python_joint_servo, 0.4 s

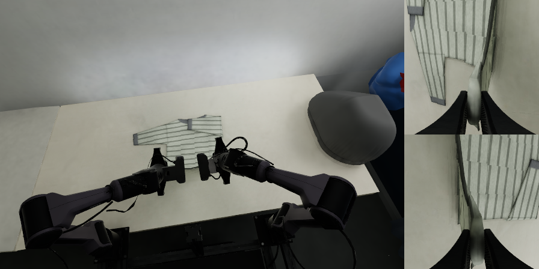R joints 41 77 -46 -20 40 -35, 234 -110 172, 45 15 -88, 88 9 46, 12. L joints -65 81 -49 38 49 7, 223 93 167, 53 -7 -84, -84 0 -54, 11. Camera -121 -36 968, 51 -3 -86, -8 -100 -2
right.servo_j([0.722, 1.348, -0.797, -0.341, 0.701, -0.615])
right.gripper.move(0.012)
left.servo_j([-1.138, 1.407, -0.850, 0.669, 0.859, 0.118])
left.gripper.move(0.011)

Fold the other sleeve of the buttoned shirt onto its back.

right.servo_j([0.871, 1.440, -0.527, -0.273, 0.506, -0.434])
right.gripper.move(0.000)
left.servo_j([-1.257, 1.513, -0.636, 0.536, 0.636, -0.051])
left.gripper.move(0.000)
